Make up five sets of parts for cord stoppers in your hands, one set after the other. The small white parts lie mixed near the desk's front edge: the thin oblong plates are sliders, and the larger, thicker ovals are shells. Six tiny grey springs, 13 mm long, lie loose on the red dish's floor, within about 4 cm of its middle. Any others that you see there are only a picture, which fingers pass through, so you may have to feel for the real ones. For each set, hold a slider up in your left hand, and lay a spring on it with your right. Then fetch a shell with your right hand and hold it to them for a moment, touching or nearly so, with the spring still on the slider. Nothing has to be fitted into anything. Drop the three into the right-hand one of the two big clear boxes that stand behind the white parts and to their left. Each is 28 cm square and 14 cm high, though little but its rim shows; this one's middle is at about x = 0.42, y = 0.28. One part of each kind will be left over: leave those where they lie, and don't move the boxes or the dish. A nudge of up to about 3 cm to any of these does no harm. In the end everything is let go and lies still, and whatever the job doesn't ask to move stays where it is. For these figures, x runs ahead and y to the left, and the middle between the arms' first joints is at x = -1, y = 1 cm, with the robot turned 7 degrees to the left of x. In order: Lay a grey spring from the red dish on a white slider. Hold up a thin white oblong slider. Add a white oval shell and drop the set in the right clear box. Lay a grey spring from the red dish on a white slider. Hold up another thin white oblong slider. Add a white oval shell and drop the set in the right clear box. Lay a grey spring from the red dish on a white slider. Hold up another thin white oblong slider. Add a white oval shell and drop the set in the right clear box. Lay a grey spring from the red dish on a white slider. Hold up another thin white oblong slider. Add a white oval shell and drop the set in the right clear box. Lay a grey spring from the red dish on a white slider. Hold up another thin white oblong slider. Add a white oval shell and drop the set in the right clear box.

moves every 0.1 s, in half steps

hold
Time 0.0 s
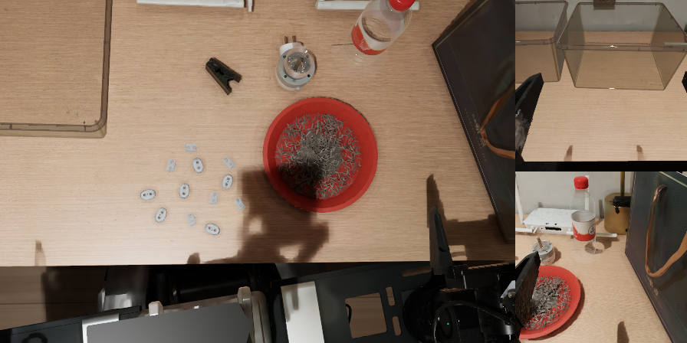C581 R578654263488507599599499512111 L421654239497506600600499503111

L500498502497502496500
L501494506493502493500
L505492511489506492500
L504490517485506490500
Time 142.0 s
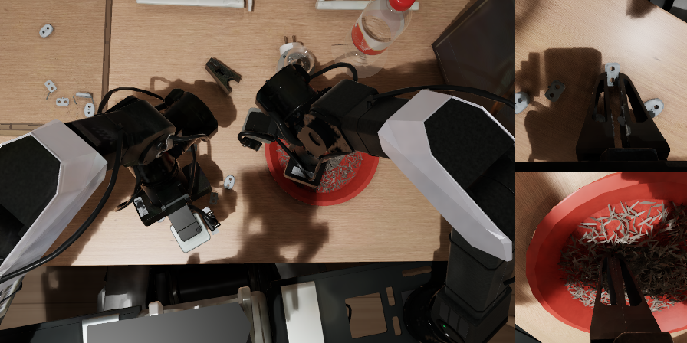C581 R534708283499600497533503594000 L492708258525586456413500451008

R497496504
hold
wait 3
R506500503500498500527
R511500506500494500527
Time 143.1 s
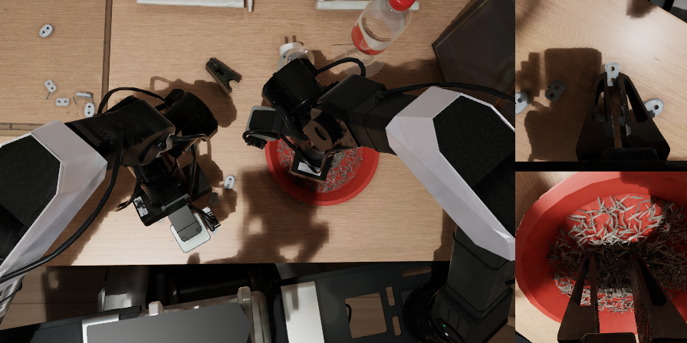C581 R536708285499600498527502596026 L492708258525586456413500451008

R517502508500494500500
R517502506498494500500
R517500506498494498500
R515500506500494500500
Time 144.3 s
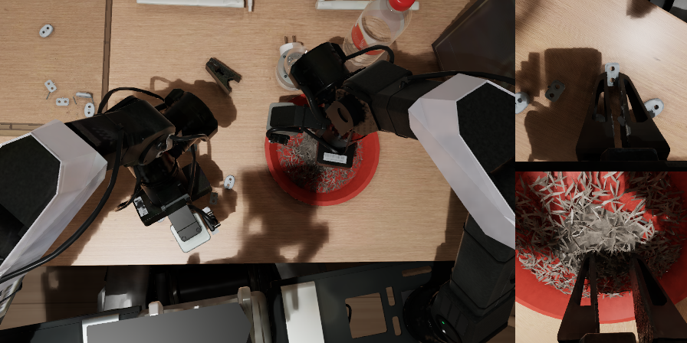C581 R544708289500600497514502599026 L492708258525586456413500451008

R517502508500494500500
R515502508498494500500
R517500506498496500500
R512502504500496500500
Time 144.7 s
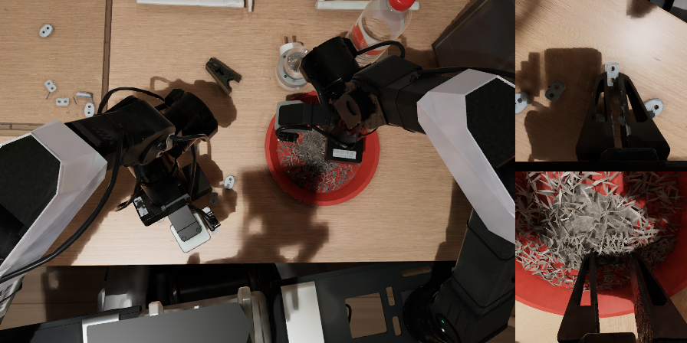C581 R546708291500600497510503599026 L492708258525586456413500451008

R506506503
R504510501
R504516499
R504518499
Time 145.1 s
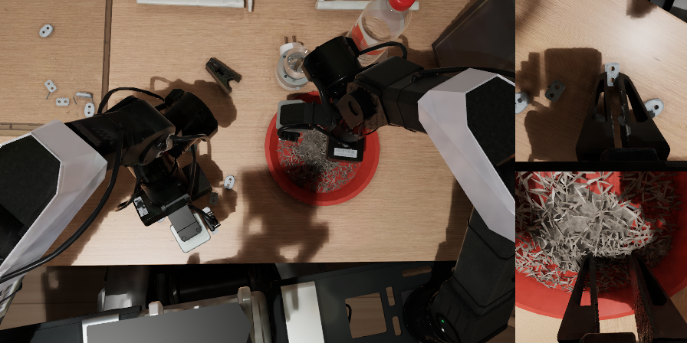C581 R547709291500600498510502600026 L492708258525586456413500451008

R503518496
R503518496
R500500500500500500500
hold
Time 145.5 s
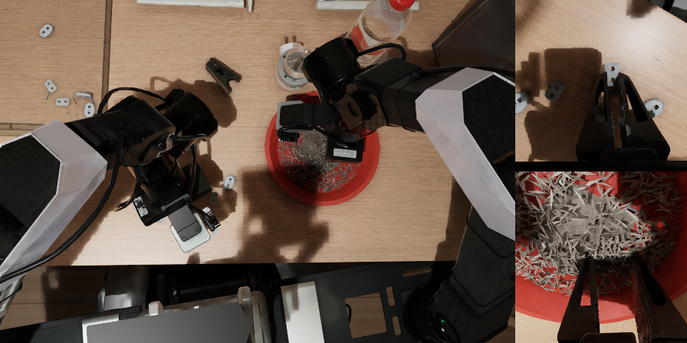C581 R547709291500600499510501600026 L492708258525586456413500451008

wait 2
R502504500500500500495
R500504500500500500495
R500504498500500500491
R500502498500500500491
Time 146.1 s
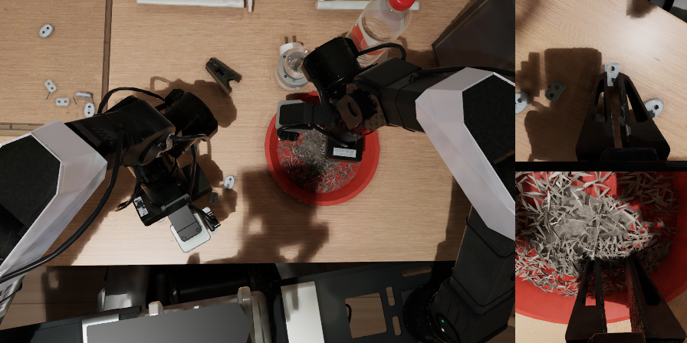C581 R546709292499600499510501600018 L492708258525586456413500451008

R503502496498500500491
R503502496498500500493
R500502498500500500494
R500502500500500500495
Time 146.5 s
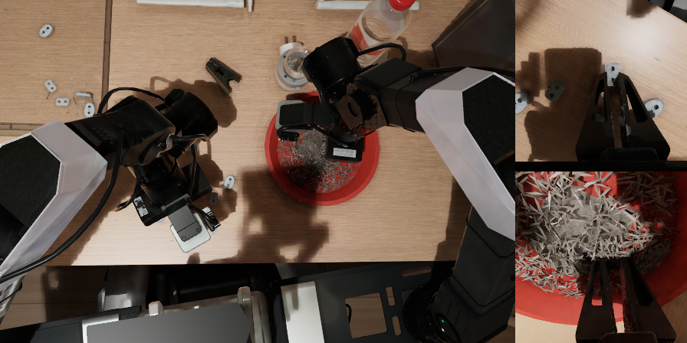C581 R546710292499600499510501600011 L492708258525586456413500451008

R500502498498500500495
R500502498498500500495
R500494500500500500506
R500486500
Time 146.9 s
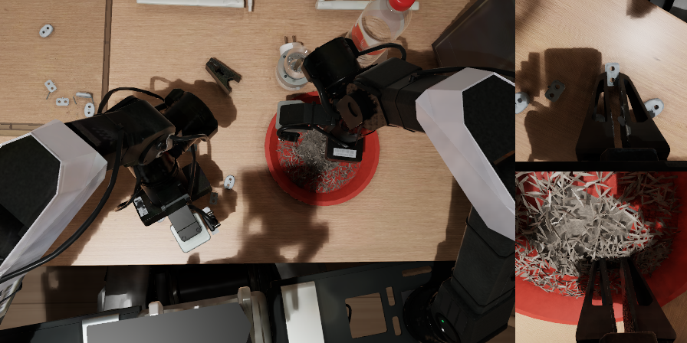C581 R547709291500600498510502600011 L492708258525586456413500451008

R500486500
R497490504
R497490508
R497492506
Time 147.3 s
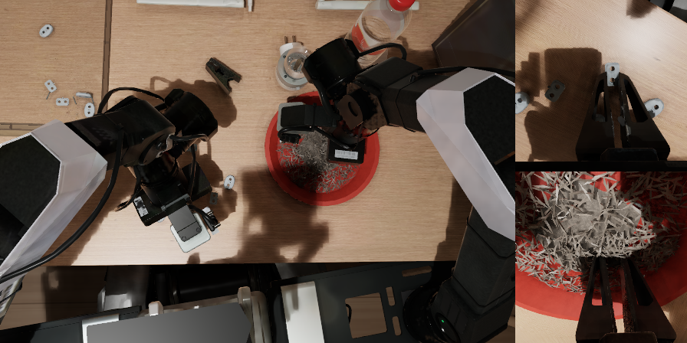C581 R547709291500600497510503599011 L492708258525586456413500451008

R497492506
R497494506
R497496504
hold
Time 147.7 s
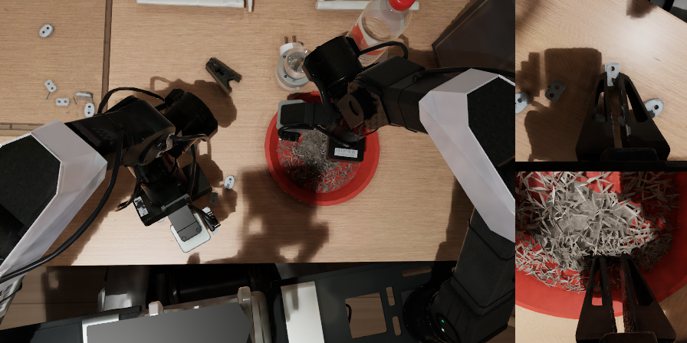C581 R547708291500600499510502600011 L492708258525586456413500451008

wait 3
R500494500 L500496500
R500490500 L498494498
R498478500496506501500 L498488500500490500500
R496472499490512501500 L496484499498482500500
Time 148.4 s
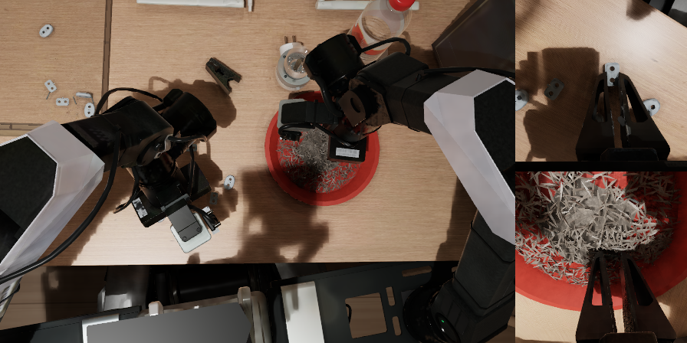C581 R547705290499600495512505599011 L492707258526586457415499448008

R490460503486520502500 L496476501498472498500
R484454502483526504500 L496472503498464498500
R478456501483526504500 L495468509501460496500
R472460498483526504500 L498466514501460496500
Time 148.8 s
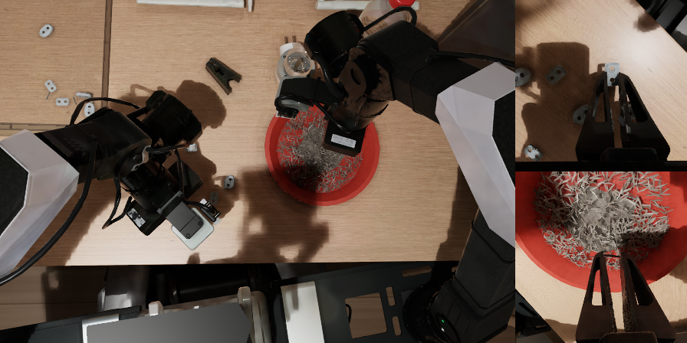C581 R543696290495599484529516594011 L492703258536585463431498428008

R464466495481526506500 L500468518501462494500
R460472495481526508500 L502470518503462494500
R457478492483524508500 L500474518501462496500
R457482490483524508500 L502474518501462496500
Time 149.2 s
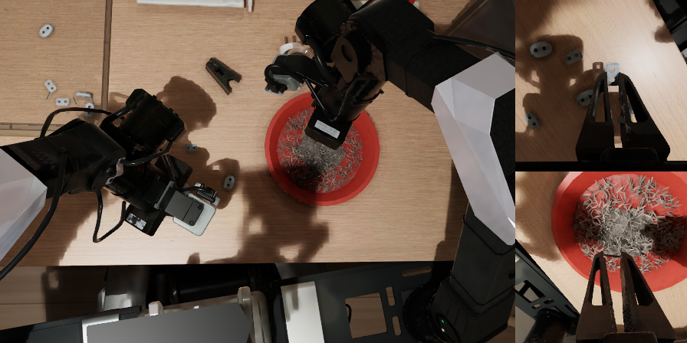C581 R536690288485595474546530584011 L492699262547584474453499412008

R453486488483524510500 L503478523501462496500
R453490490483524510500 L505480523503462496500
R453494488485524510500 L505482523503462496500
R453494488485524510500 L505482521503464496500
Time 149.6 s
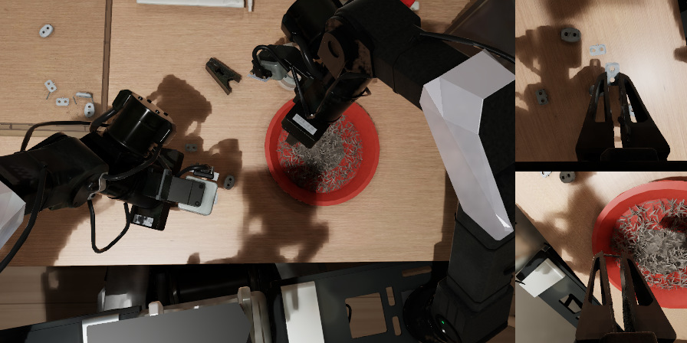C581 R526687286472590466557543569011 L494696266554583488479499402008

R451496485484524512500 L508482519503464496500
R451498485486524512500 L510482519503462496500
R452502484488524513500 L510484519503464496500
R454504480486524514500 L512486516501466496500
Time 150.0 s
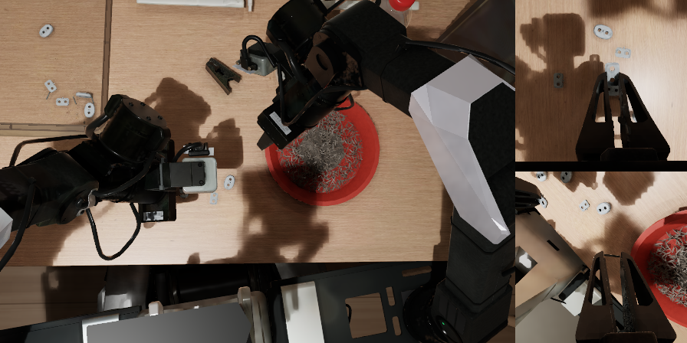C581 R516687284457583465564555553011 L495693272557582504508499400008

R458506480488524515500 L514490514501466496500
R466508483490520511500 L515494512503472496500
R474506484493514509500 L513496508502480498500
R480508485497510508500 L512500504502482498500
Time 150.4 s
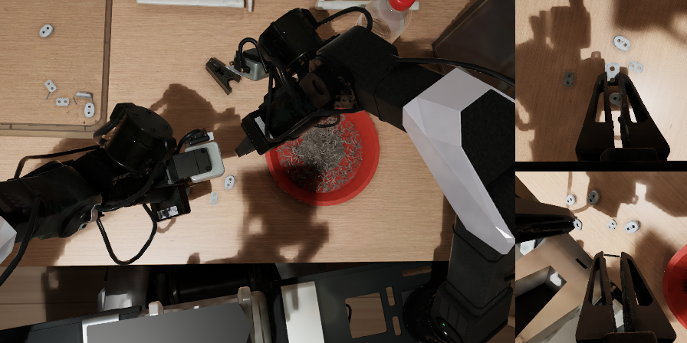C581 R509688281446577467566563540011 L497692275556581516528500404008

R483508488497508506500 L510502501500482498500
R485508488497506504500 L508502499500486498500
R487508490497504504500 L508502501500488498500
R489506490497504504500 L506504499500488500500
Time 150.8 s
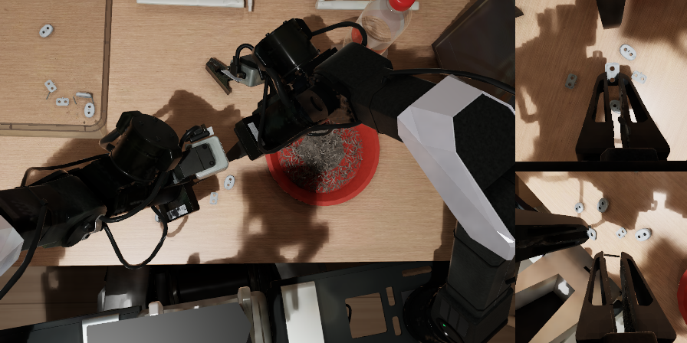C581 R506689280442575468566566537011 L498692276555580522537500407008

R491508491 L506506499500486500500
R491508491 L506506497500484498500
R493506493 L506504497500490500500
R497504496 L503504494
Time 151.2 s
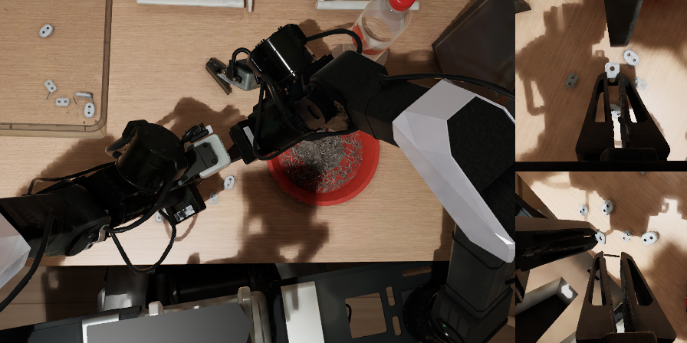C581 R505689279441574468565567536011 L499692276553580528547500412008

R500504498 L503502496
R500504498
R500504498
R500504498
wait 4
R500502500499508494500
R500502500495516489500
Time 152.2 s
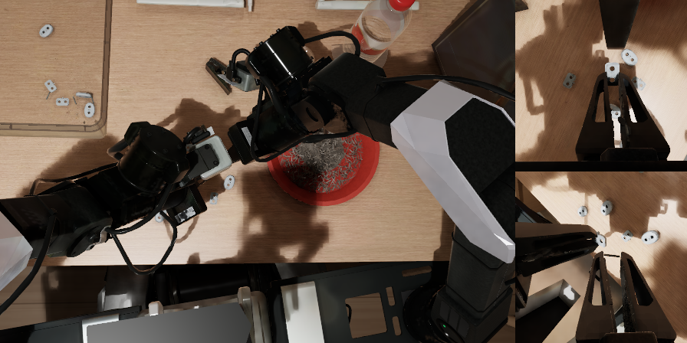C581 R504690278442575469569566531011 L499692276553580528547500411008

R498500498494522487500
R498496500494528485500
R496496499492530483500
R494498497490530483500
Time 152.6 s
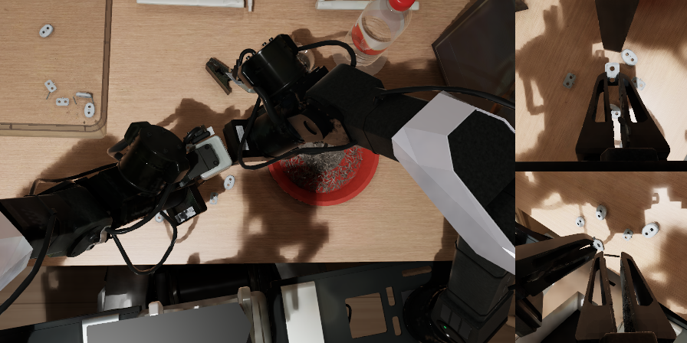C581 R504691278446581475581558511011 L499692276553580528547500411008

R494498497490528485500
R494496499490528487500
R496496501495516493500
R496494501
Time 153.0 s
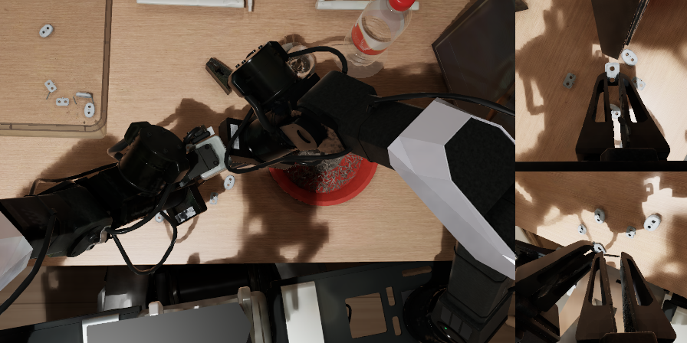C581 R503691277449583478586551494011 L499692276553580528547500411008

R500496502
R500496502
R500496502
R499496504
R500496502
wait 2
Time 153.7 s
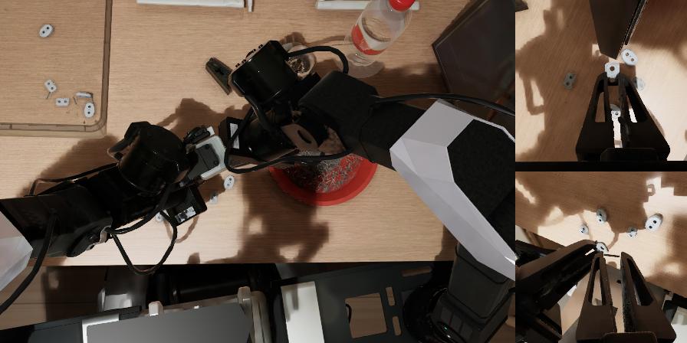C581 R503690278449583479586551495011 L499692276553580528547500411008

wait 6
R509500507
R521498511
R517498508496508497500
R507498505491516495500
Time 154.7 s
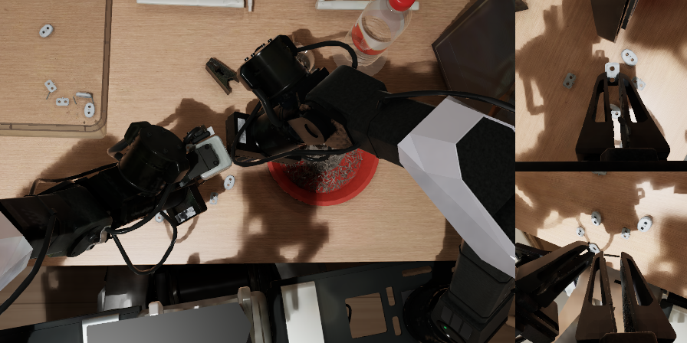C581 R506690279449584480586551493011 L499692276553580528547500411008

R498500498485522492500
R496500497483528492500
R492502497483528492500
R491504495481528491500
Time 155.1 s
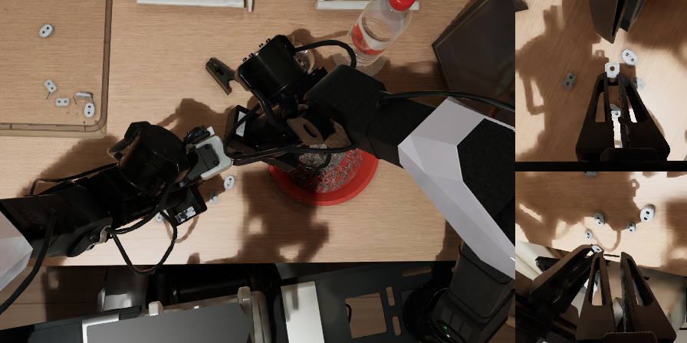C581 R505689279450584479584543468011 L499692276553580528547500411008

R491504495481528493500
R491506495481526493500
R491506495480526495500
R491508495480526497500
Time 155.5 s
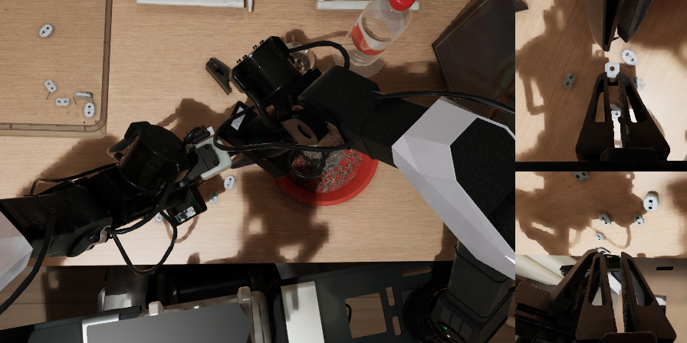C581 R504690279449584479577533446011 L499692276553580528547500411008

R493508495480526499500
R493508493478526501500
R495510491478526501500
R495510493480526501500
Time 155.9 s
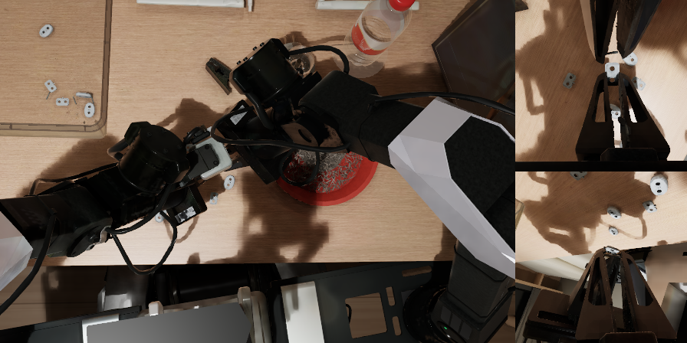C581 R502690278444580478564525428011 L499692276553580528547500411008

R495510491479526503500
R495508491479524505500
R497508494483520506500
R497508496487516504500
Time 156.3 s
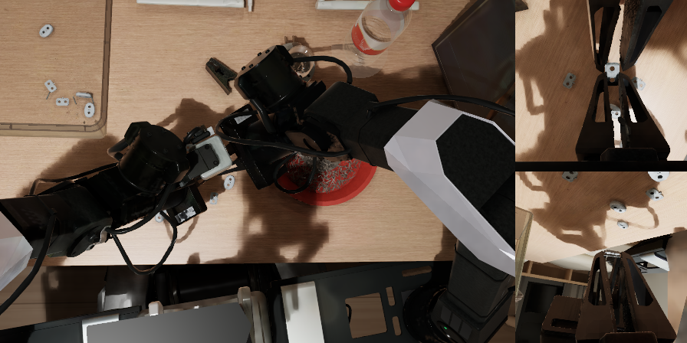C581 R500691277438575477551517416011 L499692276553580528547500411008

R499506496494508503500
R501504496
R501504496
R501502496
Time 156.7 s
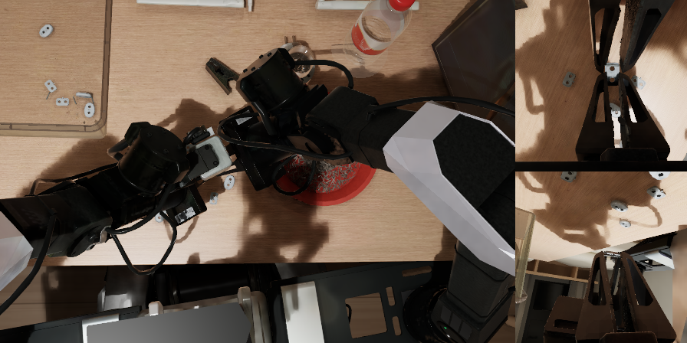C581 R500692276437574478549516414011 L499693276553580528547500411008

R501502496
hold
hold
R500502498
R500504498
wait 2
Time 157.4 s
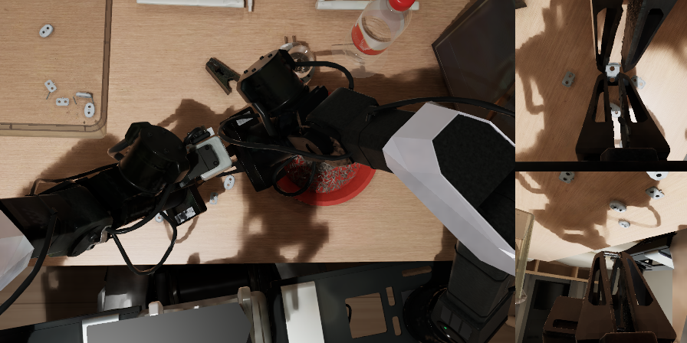C581 R500692276437574478549516414011 L499693276552581528547500411008

hold
hold
R498500500
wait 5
R498500500
R498502500
hold
hold
hold
hold
R498500500500500500514
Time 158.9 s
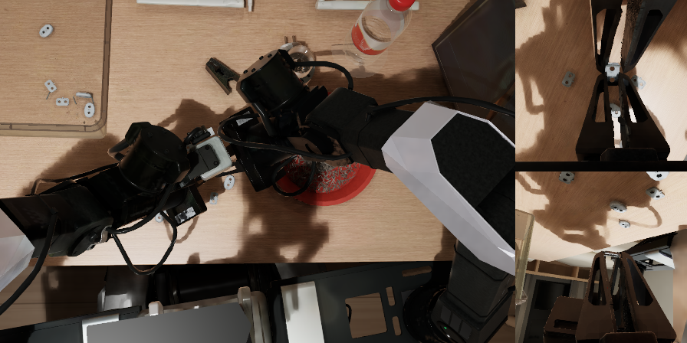C581 R500692276437574478548515414013 L499693276552581528547500411008

R498500500500500500505
hold
hold
hold
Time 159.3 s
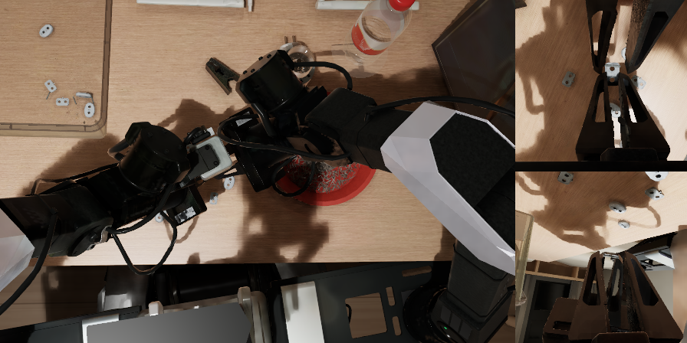C581 R500692276437574477548515414017 L499693276552581528547500412008

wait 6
R502496500
R504494501
R508492503 L496494497500502500500
R512488504 L492488497500506500500
R516482504503494492500 L482476496500510500500
R517478506506488487500 L472468496502510500500
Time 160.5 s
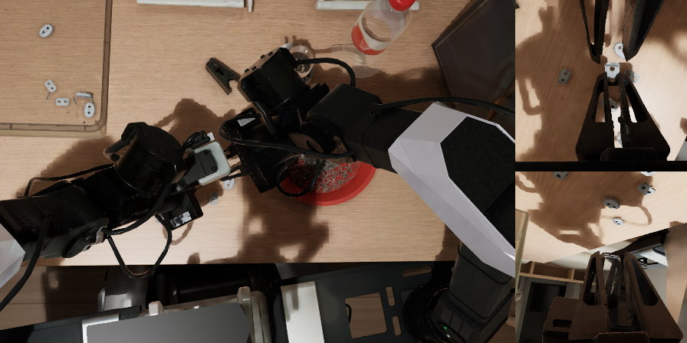C581 R501690275440576475552514416017 L498691274554581524541500409008

R504482503511482481500 L454460500502510498500
R493488495515476476500 L439456500502510498500
R481498487515472476500 L425458504500506500500
R480508487513474476500 L421460506502506500500
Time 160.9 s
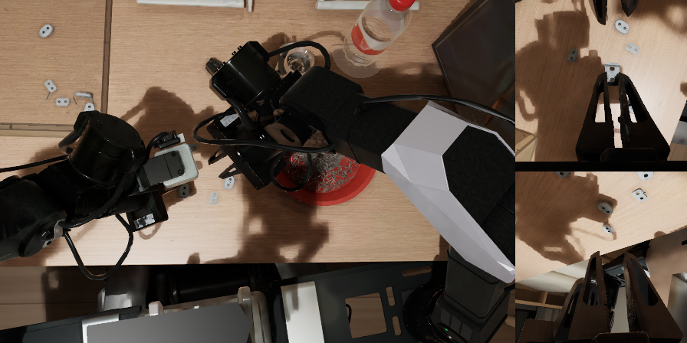C581 R501688275457587476566513426017 L488684272556581518532500405008

R485510492508484483500 L440472508
R485510490510482485500 L438476508502502500500
R487512490515478482500 L429478503500508500500
R487510490510482485500 L437484506
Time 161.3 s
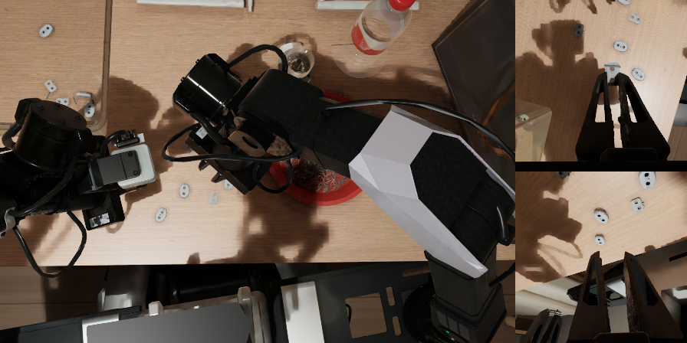C581 R498690274470593479576510436017 L477680272557581515526500403008

R487512490512482485500 L436480510502500500500
R487514492517480482500 L429480505502506500500
R489512492512484485500 L439484506
R487512488514482488500 L436482512500500502500
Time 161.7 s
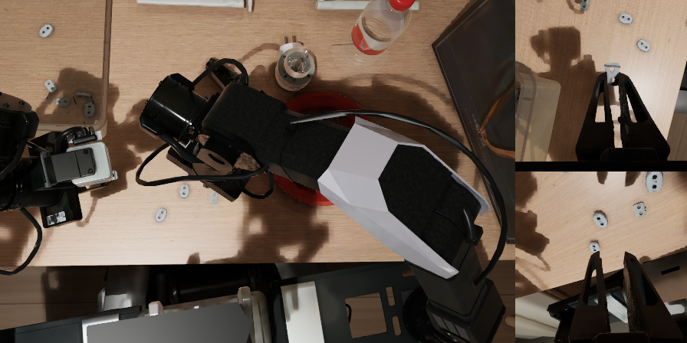C581 R495692272480597485583508445017 L467678272557581513522500403008

R489514490518480484500 L429478507500506502500
R491512493514484488500 L440482510500500500500
R487516488516482488505 L440480508502500500500
R489520490522478483505 L435476503502508502500
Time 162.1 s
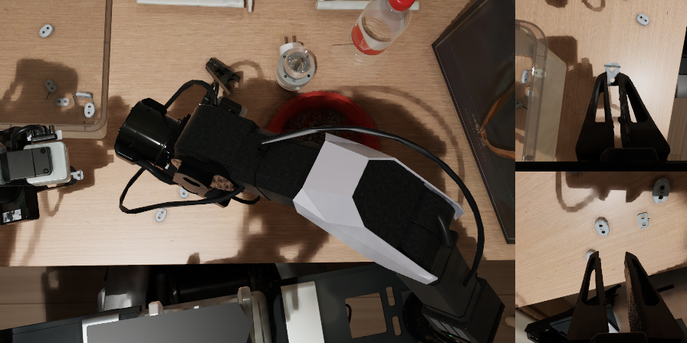C581 R493694272491600498590507458019 L456674272558581508513500401008

R487524490524474483500 L437472506500506502500
R486524486524472485500 L446472509500504502500
R489526489526474485500 L465478507500504502500
R489526489528474488500 L479480505500504500500
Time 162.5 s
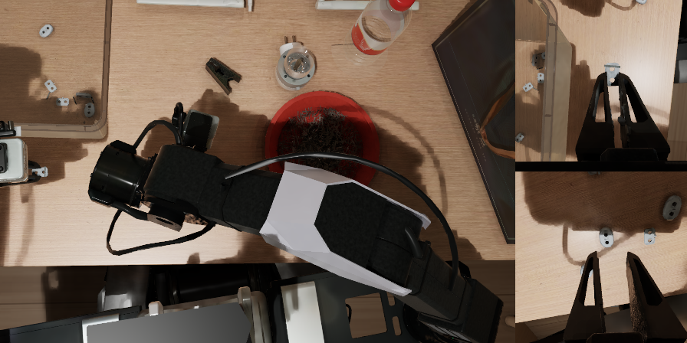C581 R490698270500599516597504476021 L448668272557582505508501400008

R493528489528474490500 L490490503
R497532490528476490500 L494498503
R501530492525478491500
R503528492521480493500
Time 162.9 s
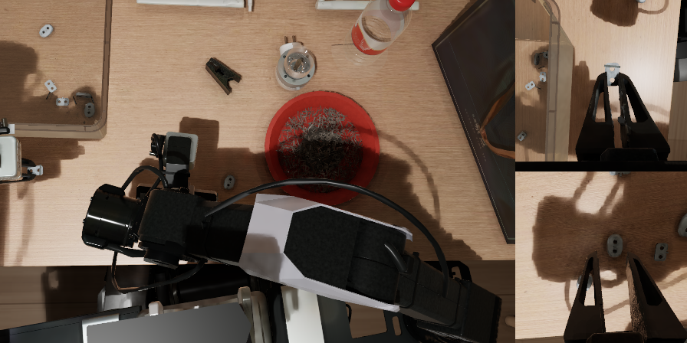C581 R488703269500594535600503492021 L447668273557582505507501400008

R505522495517484494500
R505520495515488494500
R506520497513490496500
R506520497511490495500
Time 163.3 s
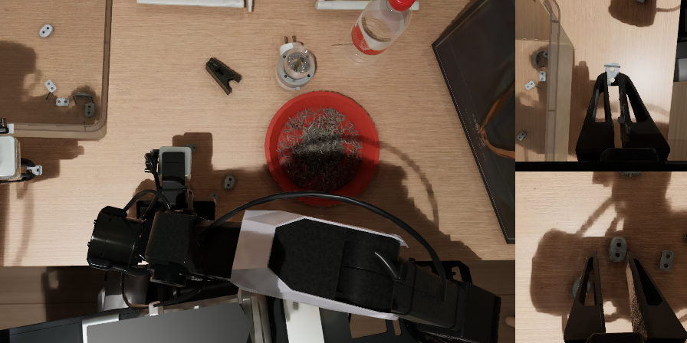C581 R488706269498589545600501501021 L447668273557582505507501400008

R508518499506494497500
R506514499
R506510501
R506506501
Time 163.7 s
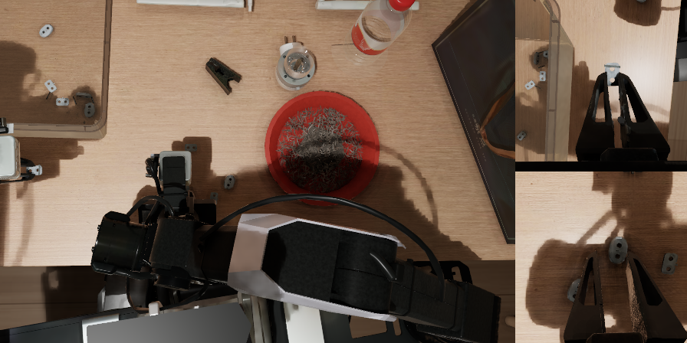C581 R488708269498589546600502502021 L447668273557582505507501400008

R506504501
R506504501
R506504501
R504502501
hold
